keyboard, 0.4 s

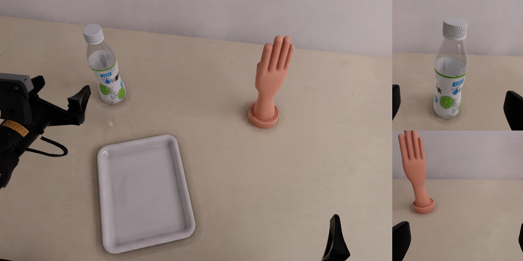R 267 493 136, 13 17 98, 99 1 -13, 100. L -266 488 414, 27 24 93, 96 -3 -27, 100. Camera 694, 0 84 54, 100 0 0

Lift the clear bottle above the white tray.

L> d6 f29 w25 k2 j1
